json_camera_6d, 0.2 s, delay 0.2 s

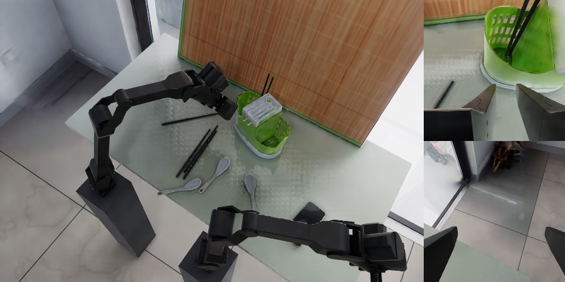R 442 325 893, 73 46 51, -18 84 -50, 86. L 47 -127 1255, 56 17 81, 63 53 -56, 19. Camera 1183, 0 -52 -86
{"right": {"position": [0.442, 0.325, 0.893], "rotation": [0.660, -0.274, -0.699, -0.182, 0.844, -0.504], "gripper": 0.086}, "left": {"position": [0.047, -0.127, 1.255], "rotation": [0.530, -0.827, -0.190, 0.634, 0.535, -0.558], "gripper": 0.019}}

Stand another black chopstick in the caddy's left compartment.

{"right": {"position": [0.442, 0.325, 0.892], "rotation": [0.660, -0.274, -0.699, -0.182, 0.845, -0.503], "gripper": 0.086}, "left": {"position": [-0.014, -0.067, 1.315], "rotation": [0.538, -0.780, 0.320, 0.820, 0.395, -0.415], "gripper": 0.020}}
